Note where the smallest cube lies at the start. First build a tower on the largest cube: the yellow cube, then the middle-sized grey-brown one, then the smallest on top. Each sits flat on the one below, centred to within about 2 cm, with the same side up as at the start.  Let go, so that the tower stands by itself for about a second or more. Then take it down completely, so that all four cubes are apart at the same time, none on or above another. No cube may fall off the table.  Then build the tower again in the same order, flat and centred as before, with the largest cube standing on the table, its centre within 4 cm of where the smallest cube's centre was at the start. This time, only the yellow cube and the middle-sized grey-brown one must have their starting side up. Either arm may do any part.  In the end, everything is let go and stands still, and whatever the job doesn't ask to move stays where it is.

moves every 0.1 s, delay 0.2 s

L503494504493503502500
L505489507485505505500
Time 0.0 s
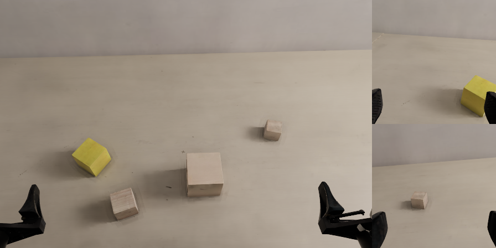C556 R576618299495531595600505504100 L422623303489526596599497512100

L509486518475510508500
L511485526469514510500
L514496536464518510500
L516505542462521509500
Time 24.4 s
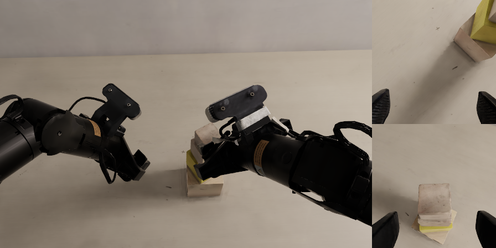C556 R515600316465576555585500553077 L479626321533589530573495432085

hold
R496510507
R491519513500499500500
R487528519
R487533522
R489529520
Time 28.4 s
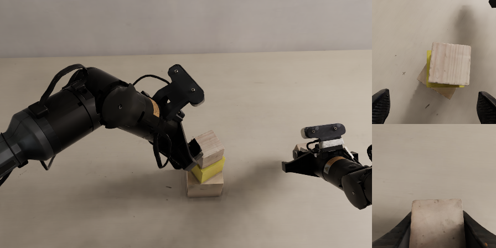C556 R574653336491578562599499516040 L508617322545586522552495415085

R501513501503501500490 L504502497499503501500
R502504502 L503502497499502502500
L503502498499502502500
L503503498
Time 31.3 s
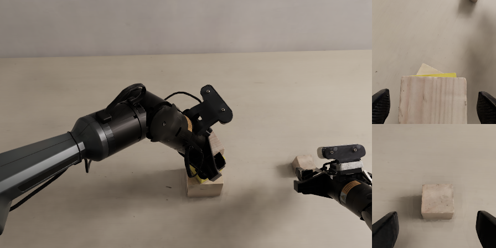C556 R576647325490576564599501514077 L518631323545587519548495413085

hold
R500499501500500500518 L500500500500501500460
R500499501500500500518 L500500500500501500460
R500499501500500500510 L499500500500501500460
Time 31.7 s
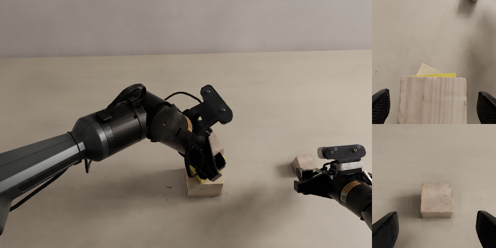C556 R576647325490576564599501514081 L518631323545587519548495413079

L499501501500500500460
R489495503501495498500 L497485503500498500460
R479491506502490497500 L496470506500497500460
R467481511503486495500 L484472529500491500460
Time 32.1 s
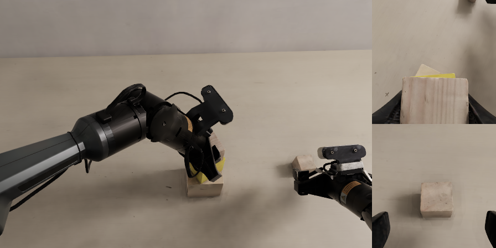C556 R575647324490577563599501515095 L518631323545587519547495412049

R460474516503485494500 L472478552501485500490
R458465520502488493500 L462498569501481500490
R458460521500492493500 L459516574501480501490
R457458515497497495500 L459529573501481501490
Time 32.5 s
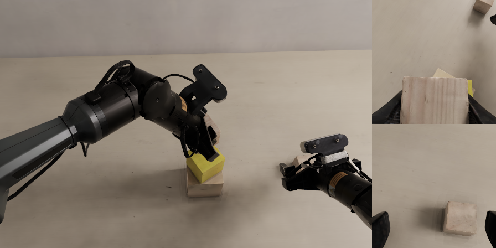C556 R563640329484575564594493532095 L513625335543587524558494419049

R455458508494500496500 L462533573502482500490
R451464496490500499500 L464535573503482500490
R449469487486499501500 L466537571503482499490
R445480477483496502500 L469541566503483499490
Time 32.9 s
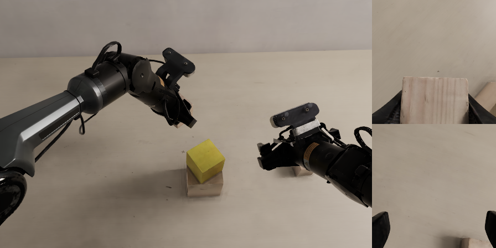C556 R547625334486578561592488537095 L499638358536588531574493433049

R443488471482492501500 L470544562503484500490
R444500468484488500500 L477543550503487500490
R446507468486486499500 L482541539503490500490
R455514474490487499500 L490531524503494500490
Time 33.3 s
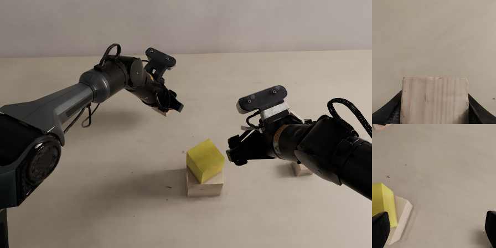C556 R531618328481586548591496542095 L491654375531588536584493446049

R463516479494488499500 L495523516504497500490
R477512488497492500500 L498509511504499499490
R487507494499496500500 L499499508504499499490
R493503499 L498499504
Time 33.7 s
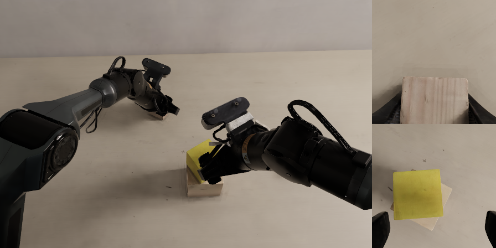C556 R517622320477590536584500554095 L487666383528588539587494451049

R495502499 L497499503
R496502500 L497499502
R496502500 L497499502
R496502501 L498499502
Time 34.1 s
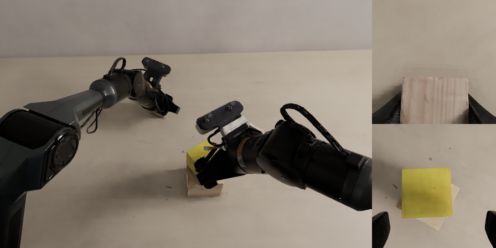C556 R516622320476590535583500555095 L488666383528587540587494451049

R497501501 L498500501
L498499501
hold
hold
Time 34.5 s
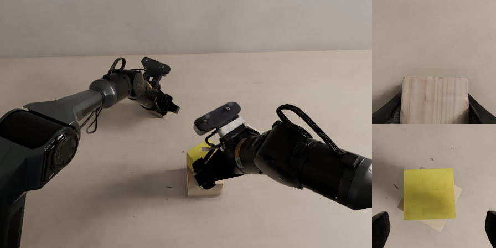C556 R515623320476590535583500556095 L487666383528587541587494452049

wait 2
R495506503500499500500 L500499500500500500537
R491513506 L499498500500501500537
R488522510500498500500 L496485494500501500531
R488528512 L494472488499500500512
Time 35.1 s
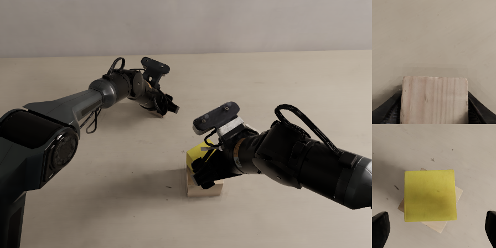C556 R514624321475590535583501556095 L487666384528587541588494452073

R491528512 L481456500506495497500
R495529510 L469446514513490494500
R499525508 L463453526515488493500
R501521507 L464461532514489493500
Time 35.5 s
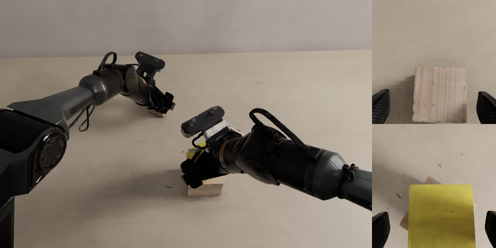C556 R509632324474590535581501558095 L482655383528584546589495454085

R504514504 L479476522508493495500
R505509502 L493486511504497497500
R506506500 L501489505503499498500
R507505500 L506490503503500498500
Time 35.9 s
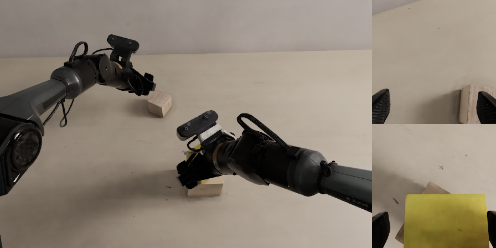C556 R508636325473590535581501559095 L471648391526578557593496463085

R507504500 L506491503502500498500
R507504500 L506491502
R506504500 L505492502
R504502500 L505494501
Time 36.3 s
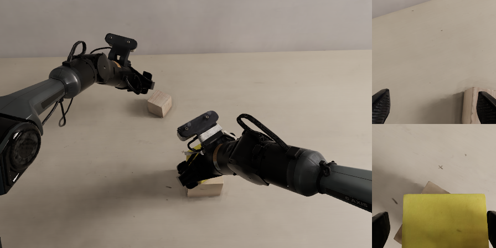C556 R508637326474590535581501558095 L471647392526577558593495464085

R502501500 L503496500
L502499500
hold
hold
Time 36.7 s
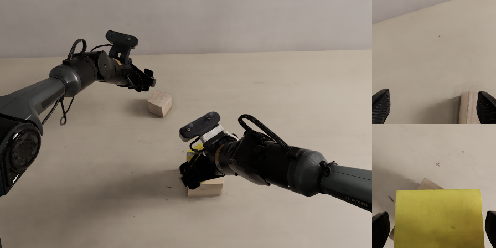C556 R509638326475590535582501558095 L472645393527576559593495464085

hold
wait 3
R500500500500500500460
R500500500500500500460
R500501500500500500460
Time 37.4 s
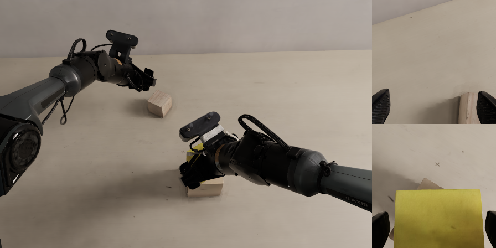C556 R509638326475590535582501558082 L472645393527576559593495464085

R500501500500500500460
R501486504500500501460
R501471508500501501460
R504468535500505500460
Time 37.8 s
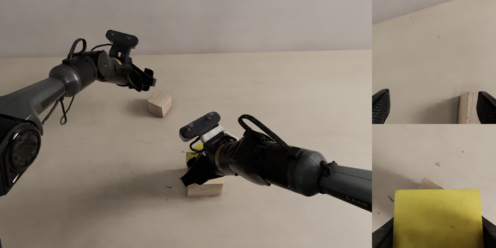C556 R509638326475590535582500558060 L472645393527576558593495464085

R504471559500508501490
R507492576500509501490
R508511579499509500490
R506533570499508500490
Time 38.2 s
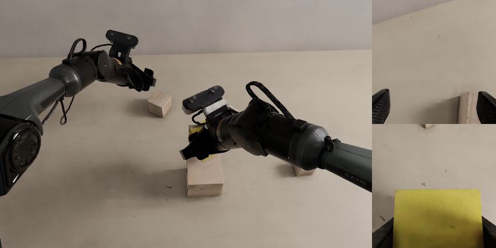C556 R511630342477590537586501551060 L472645393527576559593495464085

R504546562500507500490
R500551543501505501490
R497550529502503502490
R496537517502501502490
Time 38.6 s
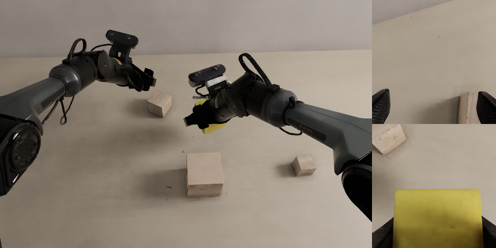C556 R514645362483591536590500543060 L472645393527576558593495464085

R495528510502500502490
R497515505
R498506503
R498500502
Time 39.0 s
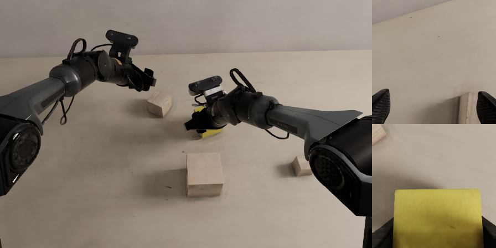C556 R514657366482591537591501542060 L472645393527576558593495464085

R498498502
R498499502
R498499502
R499499501
hold
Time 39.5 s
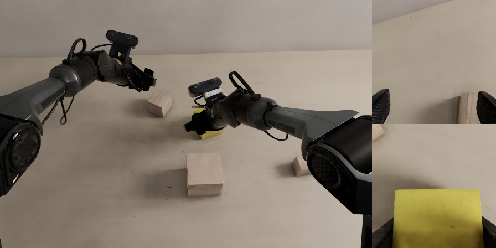C556 R514657366482591538591501542060 L472645393527576558593495464085

hold
hold
hold
R500499500500500500540
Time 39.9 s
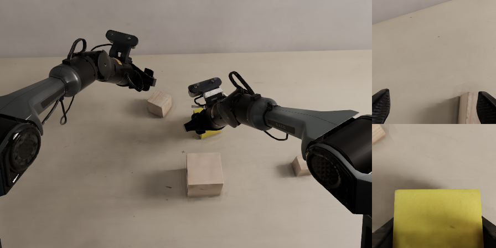C556 R514657366481590538591501542060 L472645393527576558593495464085

R500498500500500500540
R502486494500500500534
R505474489500500500514
R505460472496505499500
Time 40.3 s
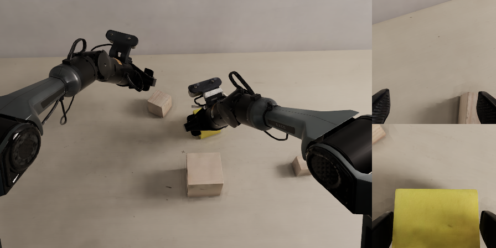C556 R514656366481590538591501542097 L472645393527576558593495464085

R504454456491510498500
R500460438485516497500
R496468426481519496500
R495481419479521495500
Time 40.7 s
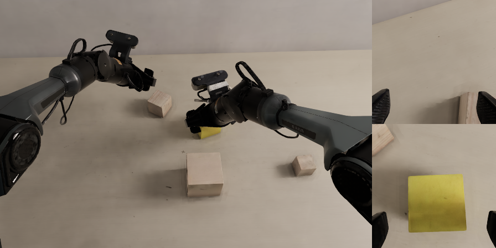C556 R515644359484592536594502535098 L472645393527576558593495464085

R495488417480521495500
R496497428484517496500
R498505439488513497500
R500507461492507498500
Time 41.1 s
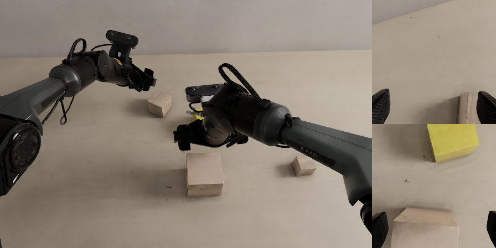C556 R512637334495598519599503512098 L472645393527576558593495464085

R501504478495504499500
R501501489497502499500
R501499492
R502499493
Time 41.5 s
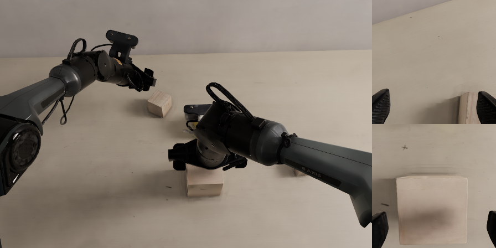C556 R512638327497599515600502506098 L472645393527576558593495464085

R502499493
R501500494
R500500496
R500501497
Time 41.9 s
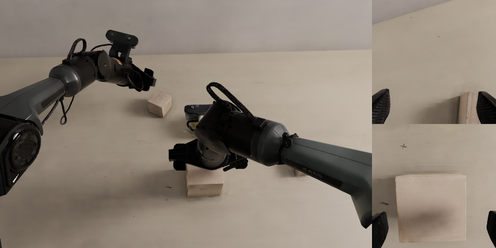C556 R512638326498599514600502505098 L472645393527576558593495464085

hold
hold
hold
hold
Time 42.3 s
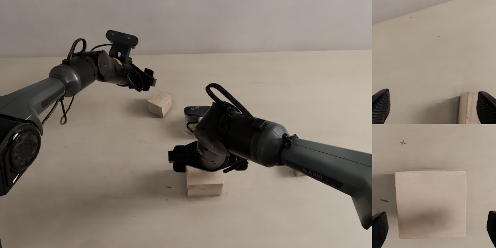C556 R512638325498599513600501505098 L472645393527576558593495464085

R498511501500499500500
R496523502500498500500
R496534504
R495540508
R496535509
R497528509
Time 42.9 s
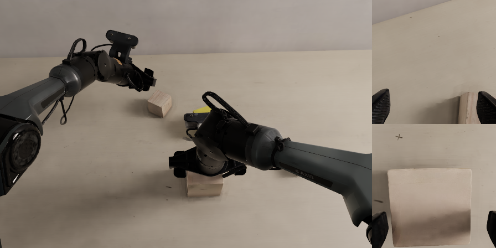C556 R512647325499599511600501506098 L472645393527576558593495464085

R498517508
R499509507
R500504506
R501503506
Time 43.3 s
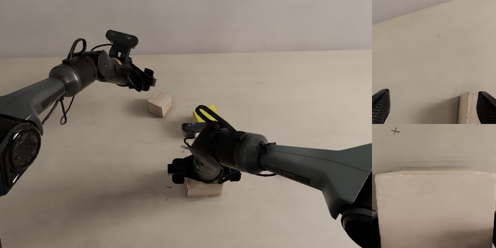C556 R511653325498599512600501507098 L472645393527576558593495464085

R501503506
R501502505
R501502503
hold
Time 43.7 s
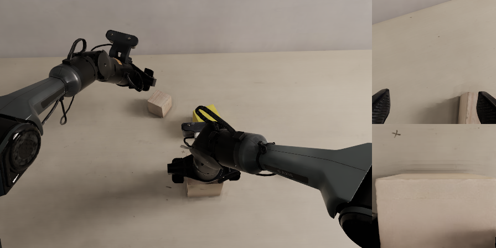C556 R511654326498599513600501507098 L472645393527576558593495464085

hold
hold
hold
R500500500500500500460
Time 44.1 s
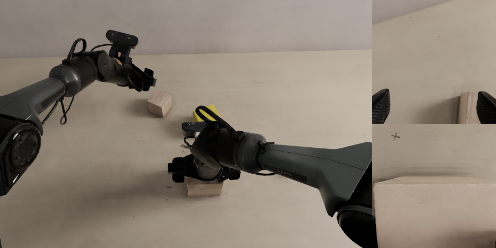C556 R511654327498599513600501507098 L472645393527576558593495464085

R500500500500500500460
R500501500500500500460
R500501500500500500460
R504487502500500500460
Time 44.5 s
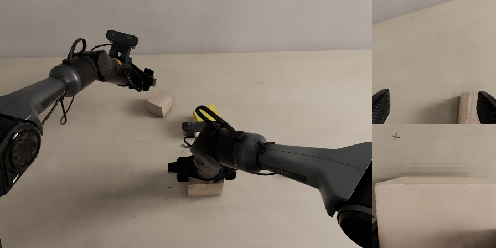C556 R511654327498599513600501507080 L472645393527576558593495464085

R507474504500500500460
R526469519
R540465533
R552471545
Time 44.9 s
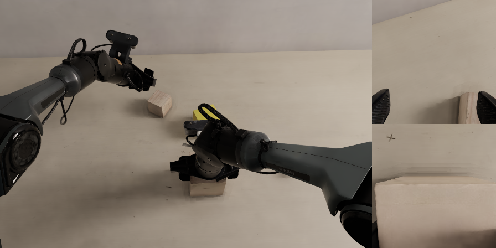C556 R515651328500599512600499507080 L472645393527576558593495464085

R557477549502499502490
R558483550502498502490
R558486551502498502490
R556492550502497502490
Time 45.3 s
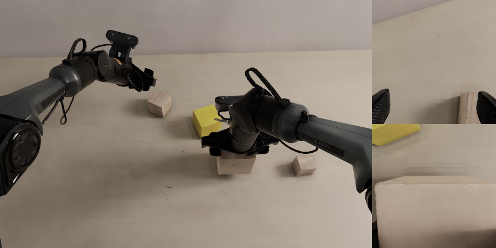C556 R535647343500599511600499505080 L472645393527576558593495464085

R554497548502498502490
R543504541502498502490
R533508535502498502490
R516511524503498502490
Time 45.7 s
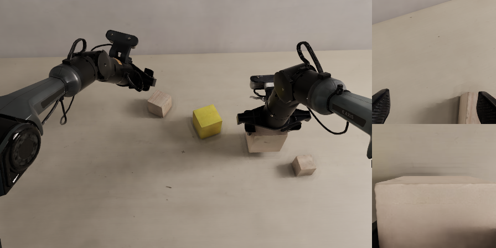C556 R555648357500599510600500506080 L472645393527576558593495464085

R504512517504498502490
R496504512505499502490
R494499509504499502490
R494498505502499502490
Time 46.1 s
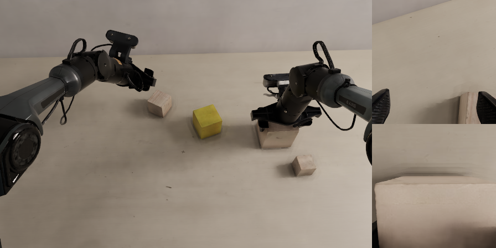C556 R560653362499599511600500507080 L472645393527576558593495464085

R495498503
R495498503
R494498503
R495498502
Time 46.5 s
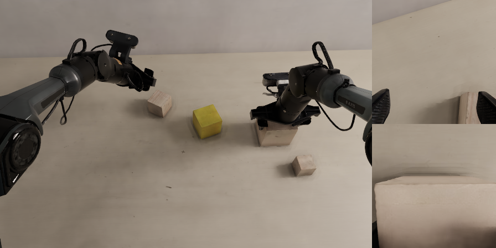C556 R560654363499599512600500507080 L472645393527576558593495464085

R496498502
R498498502
R499498502
R499498502
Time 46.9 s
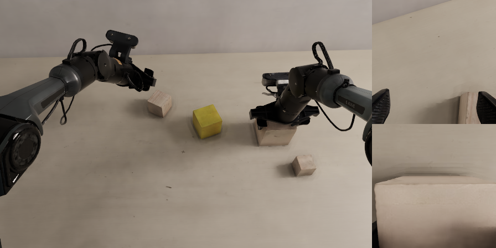C556 R559654363498599512600501507080 L472645393527576558593495464085

R499498501
R499498501
R499498501
R499498501
hold
R500498501500500500520
R500497501501500500520
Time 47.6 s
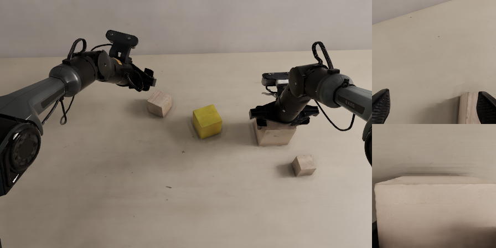C556 R559654363497599512600502507080 L472645393527576558593495464085

R500484498500500500517
R501472493
R482462492502494500500
R464458491504488501500
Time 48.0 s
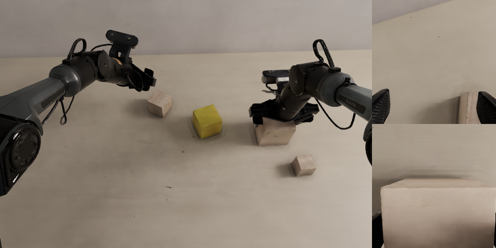C556 R559649364497599514600502507099 L472645393527576558593495464085

R441470495506483501500
R428481498507480501500
R423497500506481501500
R424507503506483501500
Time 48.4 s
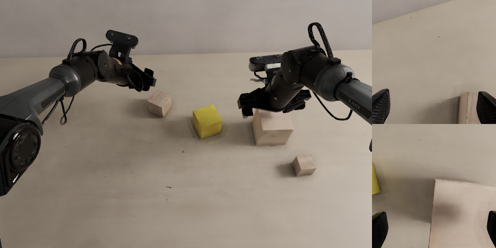C556 R542637363492598521597503523099 L472645393527576558593495464085

R437517504504488500500
R450521504503492500500
R475516503502496499500
R492510503
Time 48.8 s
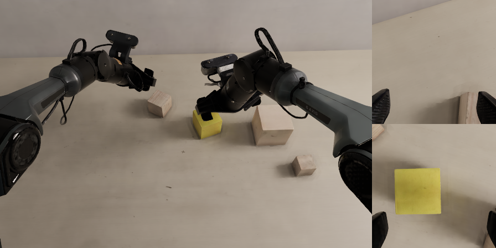C556 R517640362486596524591503540099 L472645393527576558593495464085

R502505502
R504504503
R505504502
R505504502
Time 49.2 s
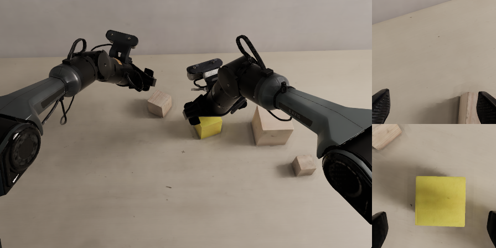C556 R514641362485596525591503542099 L472645393527576558593495464085

R504504501
R503503501
R502503500
R502502500
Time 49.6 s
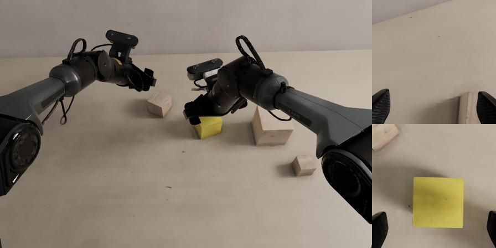C556 R514642363486596525591502542099 L472645393527576558593495464085

hold
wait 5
R499512502500502500500
R498524505500503500500
R497534508
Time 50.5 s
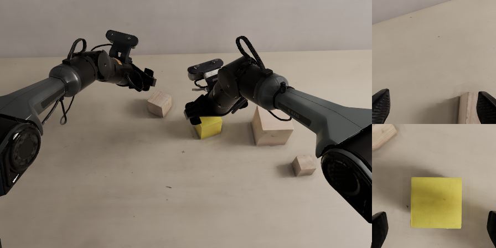C556 R515642363487596525591502541099 L472645393527576558593495464085

R496538509
R496532508
R497526507
R498514505
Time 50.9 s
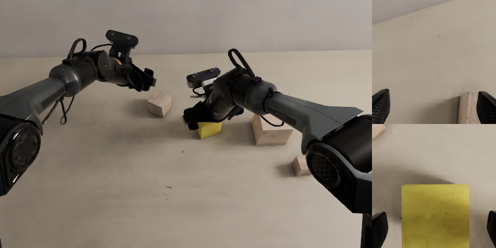C556 R514654366488596525592502539099 L472645393527576558593495464085

R499505503
hold
R500498502
R500498501
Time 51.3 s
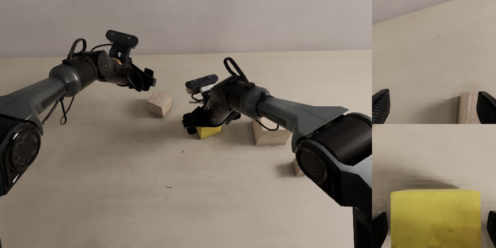C556 R514658366488596525592502539099 L472645393527576558593495464085

R499498501
R499498501
R499498501
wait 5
R500499500500500500460 L499502495502500501500
R500500500500500500460 L497505491503499502500
R500500500500500500460 L494507489507498503500
R500501500500500500460 L492505489511497503500
